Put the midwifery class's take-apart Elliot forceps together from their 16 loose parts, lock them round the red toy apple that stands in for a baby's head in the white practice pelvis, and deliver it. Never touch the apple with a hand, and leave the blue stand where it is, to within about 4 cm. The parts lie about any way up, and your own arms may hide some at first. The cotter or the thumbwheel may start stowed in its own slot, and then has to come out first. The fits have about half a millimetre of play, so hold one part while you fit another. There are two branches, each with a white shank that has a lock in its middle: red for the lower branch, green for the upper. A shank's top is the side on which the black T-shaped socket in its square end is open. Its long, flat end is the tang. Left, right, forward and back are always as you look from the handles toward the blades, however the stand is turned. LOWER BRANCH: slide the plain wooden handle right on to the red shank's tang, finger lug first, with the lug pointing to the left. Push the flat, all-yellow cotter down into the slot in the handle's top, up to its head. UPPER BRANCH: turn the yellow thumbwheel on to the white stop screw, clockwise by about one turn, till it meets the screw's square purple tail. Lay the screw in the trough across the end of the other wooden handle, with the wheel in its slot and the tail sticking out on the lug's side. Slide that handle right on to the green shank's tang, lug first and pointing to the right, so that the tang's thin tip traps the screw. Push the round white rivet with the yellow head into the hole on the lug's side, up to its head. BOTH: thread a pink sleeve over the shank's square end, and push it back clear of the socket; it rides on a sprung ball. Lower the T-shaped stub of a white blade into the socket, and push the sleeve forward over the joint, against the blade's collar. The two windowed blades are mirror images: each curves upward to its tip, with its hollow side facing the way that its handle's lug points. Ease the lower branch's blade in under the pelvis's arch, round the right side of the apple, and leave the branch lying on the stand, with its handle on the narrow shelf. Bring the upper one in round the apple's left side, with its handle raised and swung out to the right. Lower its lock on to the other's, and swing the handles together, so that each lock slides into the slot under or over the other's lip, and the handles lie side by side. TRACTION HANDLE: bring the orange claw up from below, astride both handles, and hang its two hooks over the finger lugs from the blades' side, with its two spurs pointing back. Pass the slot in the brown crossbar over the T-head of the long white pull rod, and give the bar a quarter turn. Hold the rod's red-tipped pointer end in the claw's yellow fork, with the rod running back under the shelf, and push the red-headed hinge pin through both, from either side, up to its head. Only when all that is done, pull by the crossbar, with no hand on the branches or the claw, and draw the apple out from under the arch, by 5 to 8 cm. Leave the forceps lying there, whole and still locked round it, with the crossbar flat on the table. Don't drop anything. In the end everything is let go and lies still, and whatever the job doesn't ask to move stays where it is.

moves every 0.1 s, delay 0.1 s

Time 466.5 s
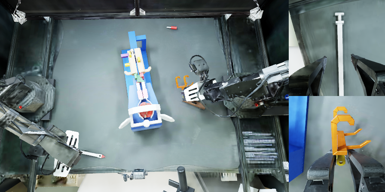C576 R536692306456587523584531546013 L420695242457590504519504598044

R469501535514465511490
R469501531514465512490
R470500527514464513490
R475501521514463513490
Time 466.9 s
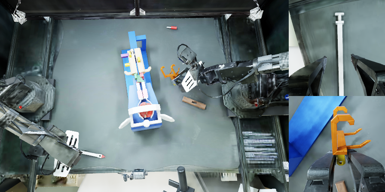C576 R526691318436575514550528582013 L420695242457590504519504598044

R479501519513466514490
R486503511510466514490
R491506504509465514490
R493506496507465518490
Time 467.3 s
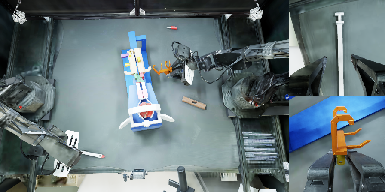C576 R521693323423563494507517598013 L420695242457590504519504598044

R493506490504467522490
R488502492502478529490
R483499496501488534490
R483496507502500532490
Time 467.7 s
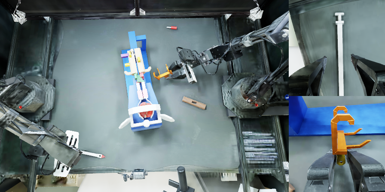C576 R519695320413539471471507595013 L420695242457590504519504598044

R486495515503509527490
R484497513502509517490
R481498506500506508490
R485499500500502504490
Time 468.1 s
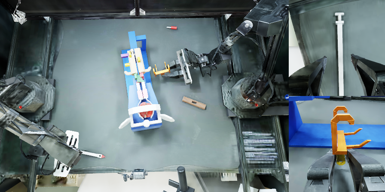C576 R514695324404519480479498598013 L420695242457590504519504598044

R491498497
R496498500
R497498500
R497498500
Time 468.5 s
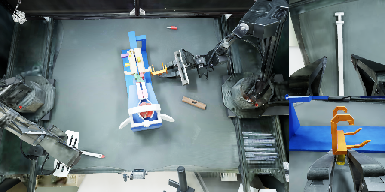C576 R512695324404518480479498598013 L420695242457590504519504598044

R497497500
R497498500
R498498500
R497498500
R498497499
R498497500
R498498499
R498498499
R498497499
R491498498499500505490 L500500498
R485499496499500508490 L500500496
R480501494498499510490 L500500496
R479500493498499510490 L501499497
R479500494498500511490 L501499497
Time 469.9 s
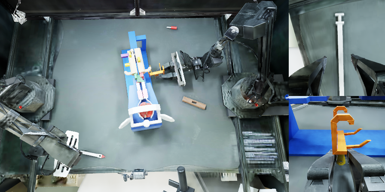C576 R507696322403510480480499598013 L420695242456590505519504598044

R479501494498500511490 L502499497
R479500495499500509490 L502499497
R478498495499500506490 L502499497
R479497496500500503490 L501498497
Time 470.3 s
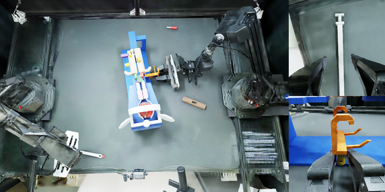C576 R501697321402502480480498598013 L420696242456590505519504598044

R479497496 L502498497
R478498496 L501499498
R478497496 L501499498
R479498495 L502499498
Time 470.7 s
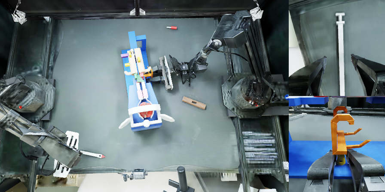C576 R494697320402501480480498598013 L420695241456590505519504598044

R479498495 L501499498
R485497496 L501499498
R492497498 L501499498
R496497499
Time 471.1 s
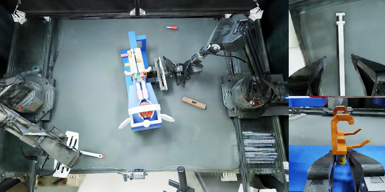C576 R489697318402501480480498598013 L420695241456590505519504598044

R497496499 L501499499
R497497499 L501499498
R497497499
R497497499
R497496499
R497497499
R497497499
R497496499
R497496499
R497496499
R498496499
R498497498
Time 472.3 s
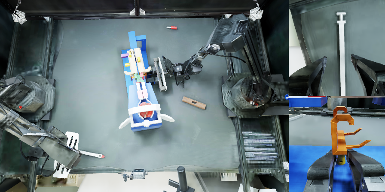C576 R489697319402501480480498598013 L420695241457590504519504598044

R499498499
R499498499
R499498499
hold
R499498499
R499498499
R499498499
hold
R499498499
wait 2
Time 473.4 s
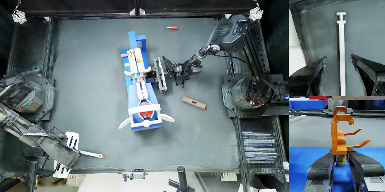C576 R488696318402500480480498598013 L420695241457590505519504598044

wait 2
R500499495
R501498491
R502498487499499499490
R503497487
R504494488
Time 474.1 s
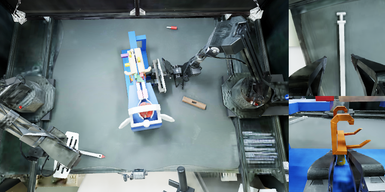C576 R488696315402499479479498598013 L420695241457590505519504598044

R504491489
R504488490
R504487490
R503485494
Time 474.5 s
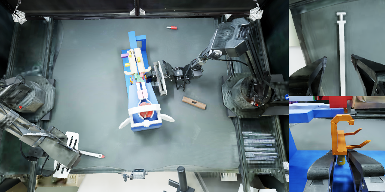C576 R488693312402499479479499598013 L420695241457590505519504598044

R503487496
R503485499
R503486500
R503486500
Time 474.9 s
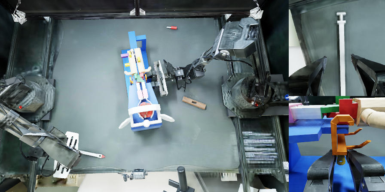C576 R489689311402499479479499598013 L420695241457590505519504598044

R503486500
R503490501
R503495501
R503497501
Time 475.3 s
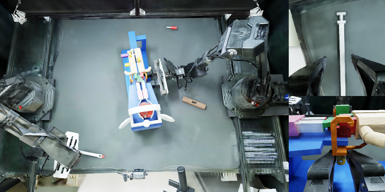C576 R489686311402499479479499598013 L420695241457590505519504598044

R503498501
R503498501
R503498501
R503498501
R503498501
R503498501
R503498501
R503498501
R503498501
R503499501
R501500501
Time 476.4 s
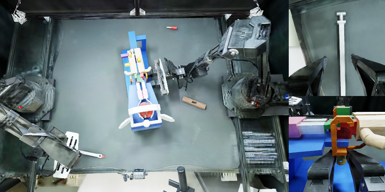C576 R489685311402500479479499598013 L420695241457590505519504598044

R501500502
hold
R504503501500500498490
R508505501500500495490
R507504502500501496490
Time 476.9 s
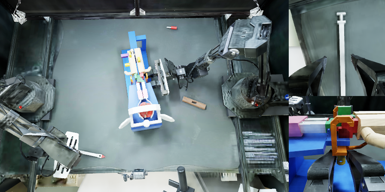C576 R490686310402502478478499598013 L420695241457590505519504598044

R504502502
R499499503
R496497504501501501490
R497497504
